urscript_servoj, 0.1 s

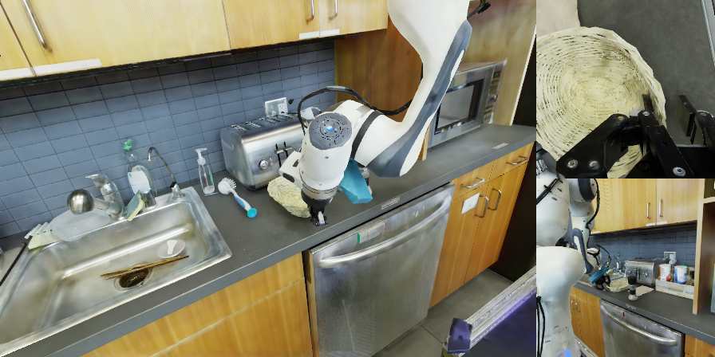R joints 25 18 11 -135 -78 147 37, 468 274 32, 52 -22 -83, -77 31 -56, 29. Camera -36 613 435, 83 -37 -42, -46 -88 -14
servoj([0.4343, 0.3096, 0.1999, -2.3511, -1.3669, 2.5695, 0.6375])
rq_move(170)

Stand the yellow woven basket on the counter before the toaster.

servoj([0.4360, 0.2904, 0.2023, -2.3556, -1.3597, 2.5614, 0.6304])
rq_move(133)
